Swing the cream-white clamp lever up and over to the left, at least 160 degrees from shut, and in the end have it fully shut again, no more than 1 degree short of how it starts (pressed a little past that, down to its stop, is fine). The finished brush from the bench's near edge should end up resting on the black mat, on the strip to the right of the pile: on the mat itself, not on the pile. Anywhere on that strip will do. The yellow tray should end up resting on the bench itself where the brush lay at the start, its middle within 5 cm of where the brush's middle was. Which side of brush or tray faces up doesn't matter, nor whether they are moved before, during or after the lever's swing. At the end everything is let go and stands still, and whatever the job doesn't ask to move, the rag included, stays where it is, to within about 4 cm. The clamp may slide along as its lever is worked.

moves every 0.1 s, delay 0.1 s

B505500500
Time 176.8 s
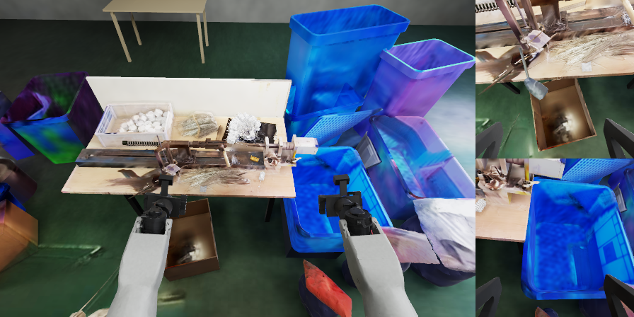C550 R585684359510562578599484500090e576652209 L436686360492564576599516498089e445652210 E500551

R503501500 B510500499
R503501500 B515500499
R502501500 B518500499
B519500498
B520500498
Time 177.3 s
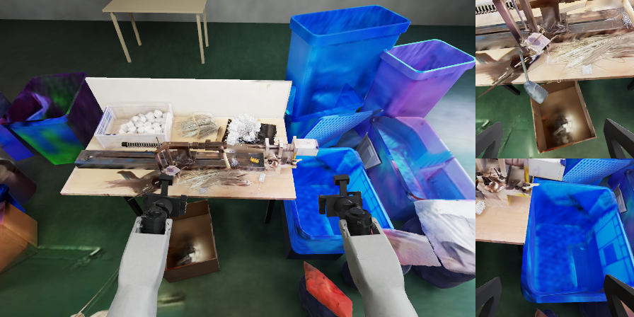C551 R587687360508562578599484502090e581655209 L438689358490564576599516500090e450655208 E500551

B520500498
B520500498
B520500498
B520500498
B520500498
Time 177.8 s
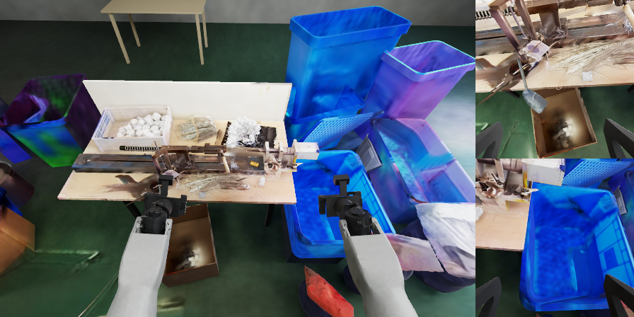C550 R588679364509562578599484501090e580647213 L439682363491564576599516499090e449647213 E500551

B520499498
B520499498
B520499498
B520499499
B520499498
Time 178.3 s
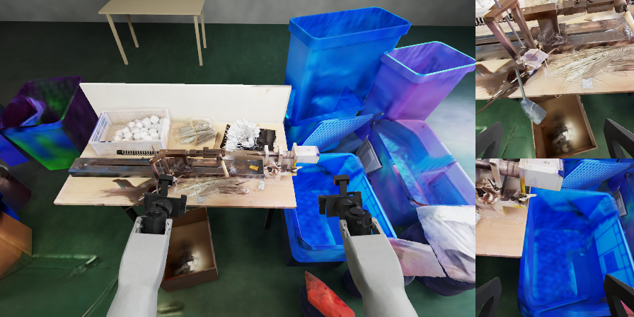C550 R587682362509562578599484501090e579650211 L438684361491564576599516499090e449650211 E500551

B520499498
B520499498
B520499498
B519499498
B519499498
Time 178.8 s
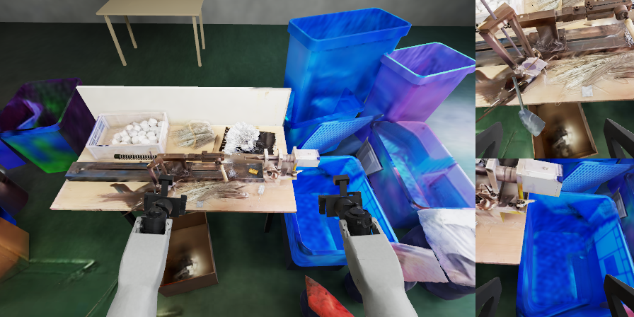C550 R590682362509562578599484502090e583650211 L441684361491564576599516499089e452650211 E500551

B519498498
B520498498
B520498498
B520499498
B520499498
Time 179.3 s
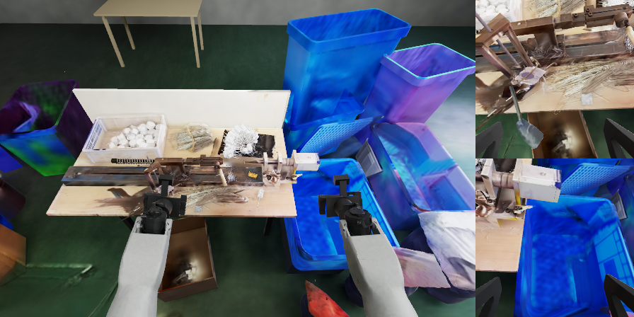C550 R589686363510562578599484500090e580654212 L441688363492564576599516498089e450654213 E500551

B520499498
B520499498
B520499498
B520499498
B520498498
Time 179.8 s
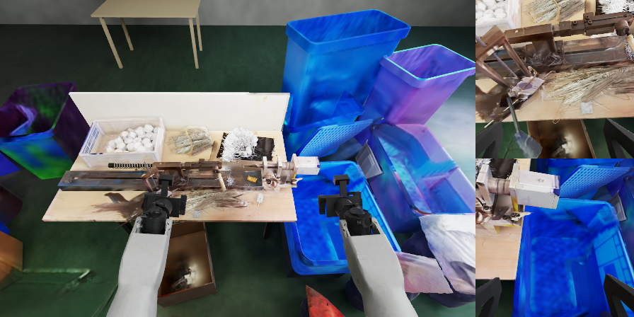C551 R586685363510562578599484501090e578653212 L438687364491564576599516498089e447653214 E500551

B520498498
B520498498
B520499498
B520499498
B520499498
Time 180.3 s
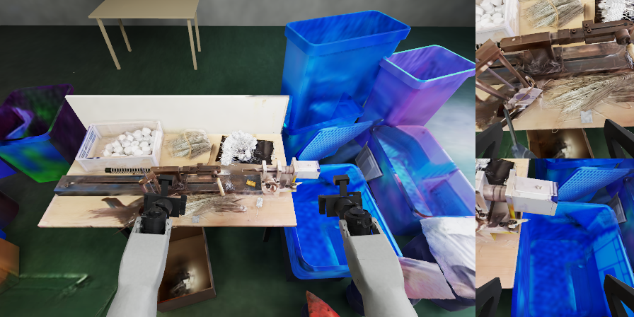C550 R585684362510562578599484501090e576652211 L436686363491564576599516498089e446652213 E500551

B520499498
B520498498
B520498498
B520498498
B520499498
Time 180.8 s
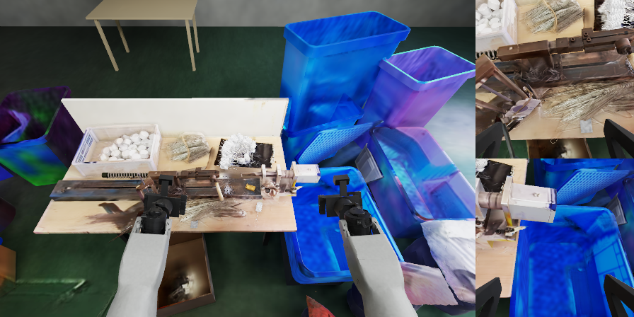C551 R587685361509562578599484502090e580653210 L438687360490564576599516499089e449653210 E500551

B520499498
B520499499
B520499498
B520499498
B520499498
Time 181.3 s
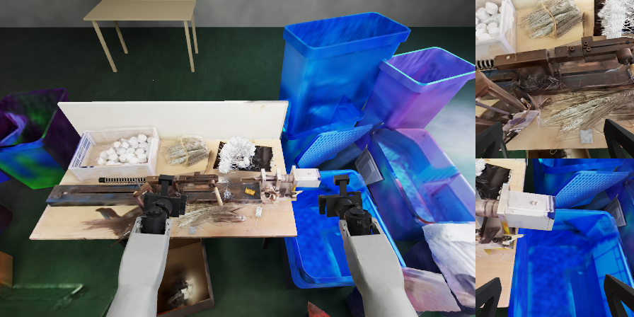C550 R587685363509562578599484502090e580653212 L438687362491564576599516499089e449653212 E500551

B520498498
B519498498
B519498498
B519499498
B520499498
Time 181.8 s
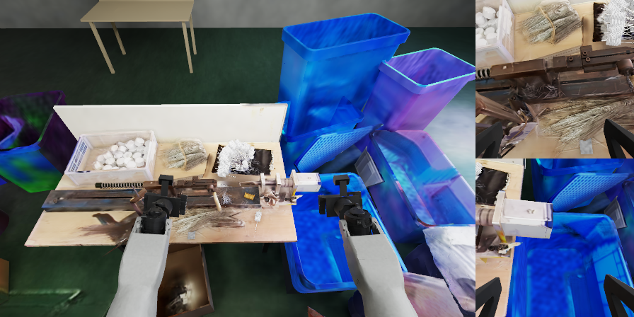C550 R585684359510562578599484500090e575652209 L437686361492564576599516497089e445652211 E500551

B520499498
B520499498
B520498498
B520498498
B520498498
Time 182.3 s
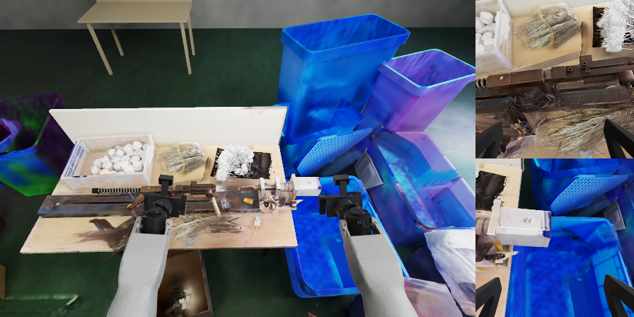C550 R587689363511562578599484499090e576657213 L438691366492564576599516497089e446657216 E500551

B520499498
B520499498
B520499498
B520499498
B520499498
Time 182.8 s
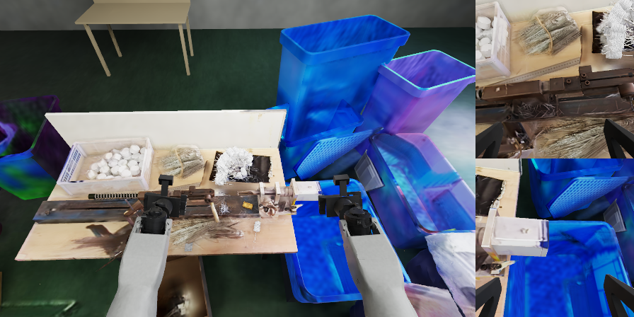C551 R586687360508562578599484502090e580655209 L437689358490564576599516500089e449655208 E500551

B520499498
B520498498
B520498498
B520498499
B520499498
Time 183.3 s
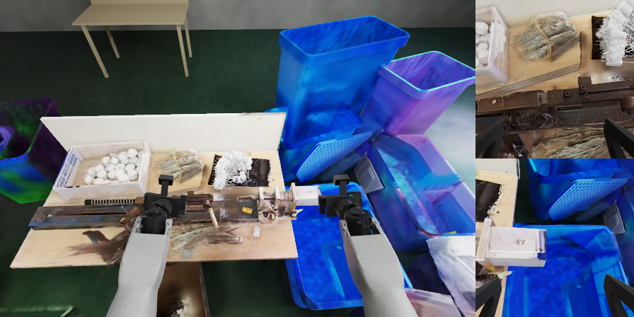C550 R587686362510562578599484501090e578654211 L438688363491564576599516498089e447654213 E500551

B520499498
B520499498
B520499498
B520499498
B520498498
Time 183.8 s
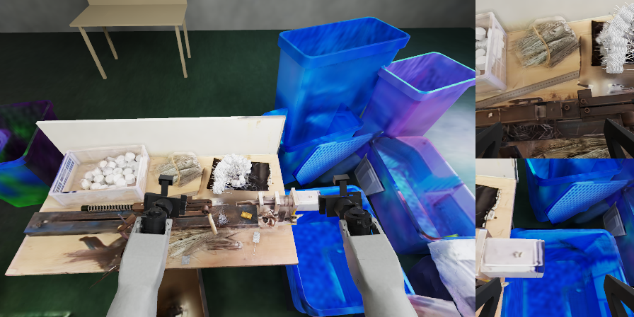C551 R588685362509562578599484501090e581653211 L440687361491564576599516499089e450653211 E500551

B515498499
B510498499
B505499500
hold
hold
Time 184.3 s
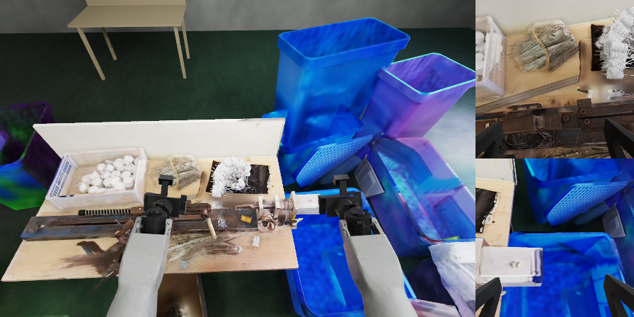C551 R587683358509562578599484501090e579651207 L438686358491564576599516498089e449651208 E500551

hold
R502500495 L514504495499502499495
R504500490 L527508489498504498495
R505501486 L535511485498505498500
R504500490 L524510488498503498500
R505499491 L521509489498503498495
R505498489 L526508489498504498495
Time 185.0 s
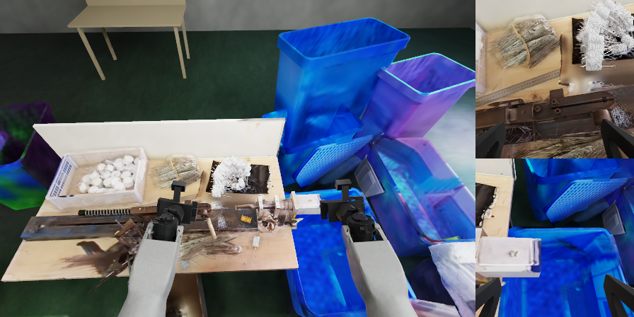C551 R588684354509563577599484501090e580651203 L451690353498567574599512492082e451651204 E500551

R506498487 L533509487498505498500
R504501490 L523506490499504498500
R504501491 L523508488498503498495
R505499490 L526509487498504498495
R507497488 L532509487498505498500
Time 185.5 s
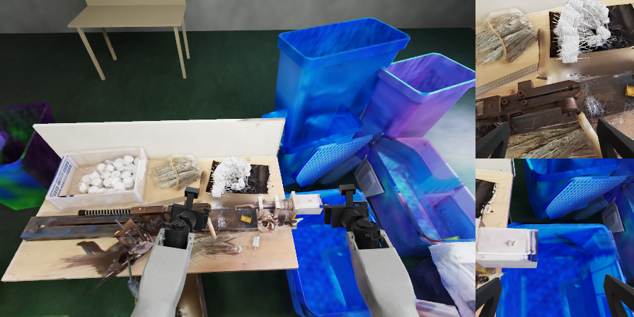C551 R590684349509563577599484501090e581651198 L462693349505568573598509485074e453651201 E500551

R504500490 L523507490499503499500
R503500490 L522508490498503498500
R504499490 L527509489498504498500
R505497488 L532511487498505498500
R505500491 L522508490498503499500
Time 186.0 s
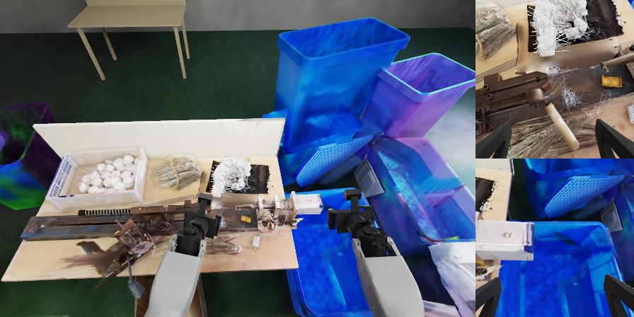C551 R593684344510563577599484501090e582650193 L476697344512570570597506478074e455651198 E500551

R504500491 L523510491498503498495
R504499490 L526513490498504499495
R506498487 L530516488497504499494
R505500490 L521510492498503499500
R501500496 L521513492498503498495
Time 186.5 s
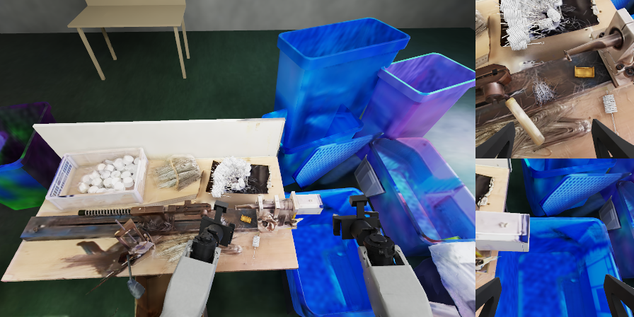C551 R595684339510563577599484501090e583649189 L489702339518572567596503471066e458651197 E500551

L525518492497503499500
R500497501 L529522490496504500500
R500497501 L520513494498503499500
R500497501 L520514497498502499500
R500498501 L519521498497502500500
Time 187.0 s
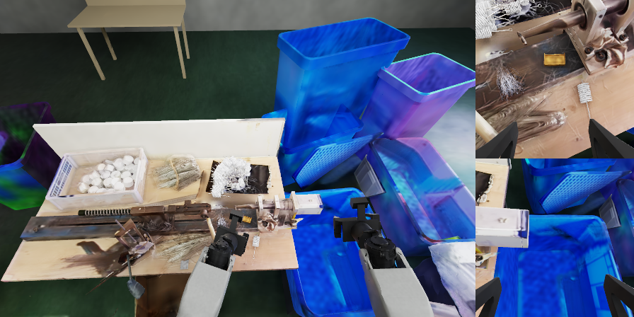C551 R595684338510563577599484501090e583649188 L500710334523575562594500466063e462651197 E500551

R500498501 L523527496496503501500
L517516497
L516517499498502501500
L517524500497502501500
L519531501496502502500
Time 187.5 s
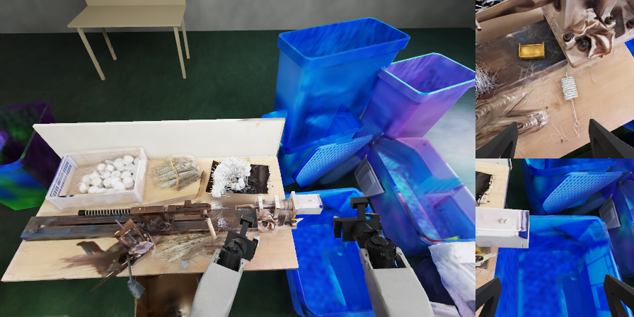C551 R595684339509563577599484501090e583649188 L508722332524579556593499462063e465652201 E500551

L512518502
L515518502498501501500e502501514
L516524503498501501500e503500519
L516529504497502501500
L510519503498502501500
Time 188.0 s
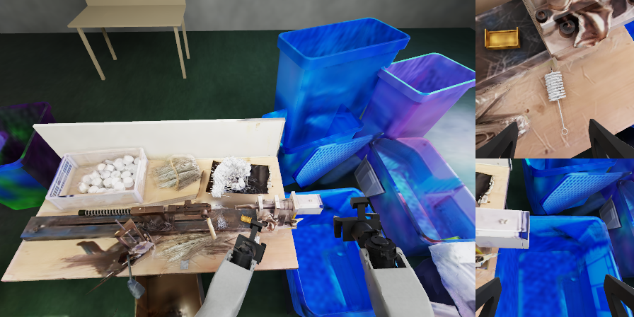C551 R595684339509563577599484501090e583649188 L517735332523583551591499459063e469652208 E500551

L507514507
L506513510
L506513510
L506511508
L505509507499500500500e498499515
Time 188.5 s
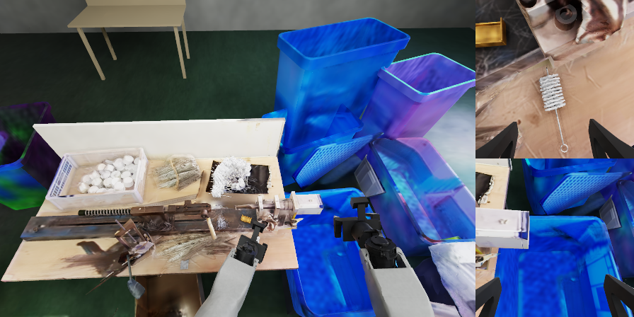C551 R595684339509563577599484501090e584649188 L518742335523583550591499459063e471651215 E500551

L504507505e495500514
L502505507
L498506507
L498508505
L501506504
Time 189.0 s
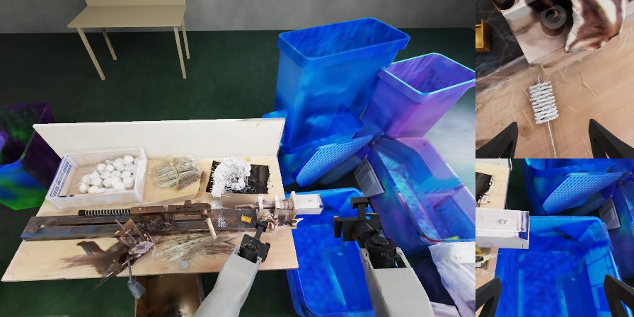C551 R595684339509563577599484501090e584649188 L521746337523584549591499458063e471651220 E500551

L501503503
L502500502e497500504
L502499502e496500503
L500499502
L498500502
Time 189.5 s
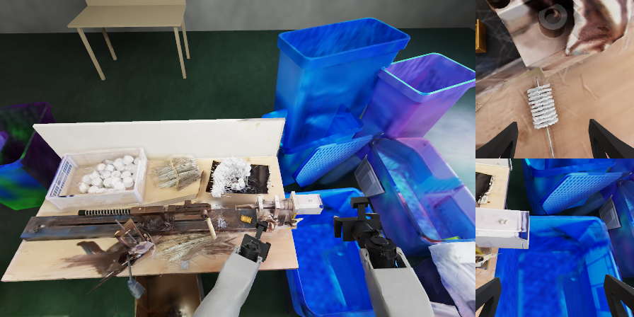C551 R595684339509563577599484501090e584649188 L522746337524584549591499458063e471651222 E500551

L498501500
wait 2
L497503502500493500495
L495506504500487500495
L498509505500485500494
L507511503500488499500
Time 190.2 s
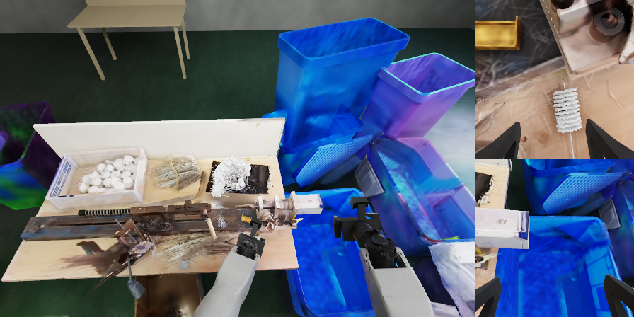C551 R595684339509563577599484501090e583649188 L516748341513583554596502473056e474650223 E500551

L511513504499493498500e510496516
L508514507e501497521
L499508515
L492506515
L498505508
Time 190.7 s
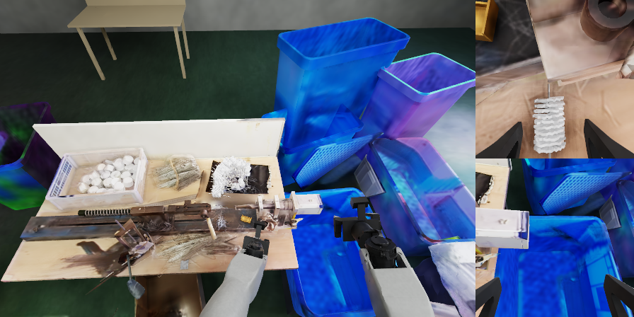C551 R595684339509563577599484501090e584649188 L520754343512584553598499479054e479648229 E500551

L501505504
L501505501e495499508
L502503501e493500507
L500500502501501500495
L497499504500500500495
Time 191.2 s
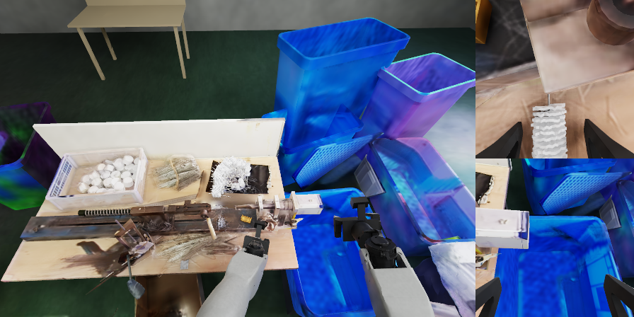C551 R595684339509563577599484501090e584649188 L522756343513584553598499478052e478648233 E500551

L497500502500500500492
L500500501500500500492
L500500501500500500492
L500500500500500500492
L500500501500500500492
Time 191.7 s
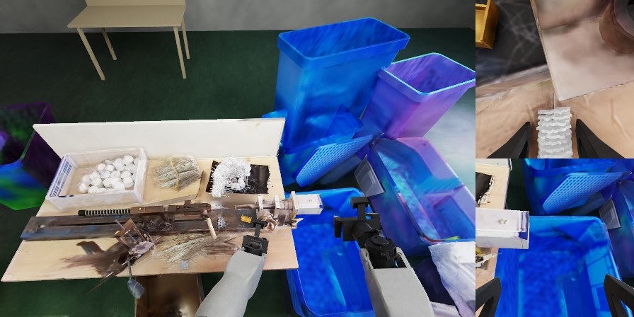C551 R595684339509563577599484501090e584649188 L521756344512584553598499478037e478648233 E500551

L500500500500500500492
L500500500500500500492
L500500500500500500492
L500500500500500500492
L500500500500500500492
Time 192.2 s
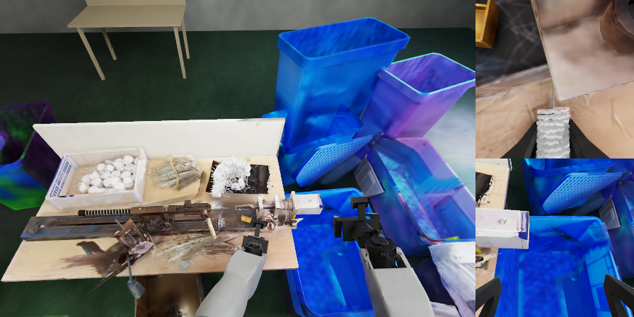C551 R595684339509563577599484501090e584649188 L521756344512584553598499478026e478648233 E500551

L500500500500500500495
L500500500500500500506
L499491494
L499483488
L498473482
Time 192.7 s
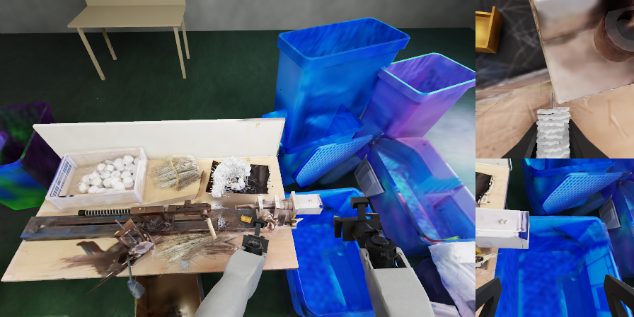C551 R595684339509563577599484501090e584649188 L521751344513583554598499478025e476649229 E500551

L496470475
L496465473
L496461475e479505463
L498476485e485503479
L496493494
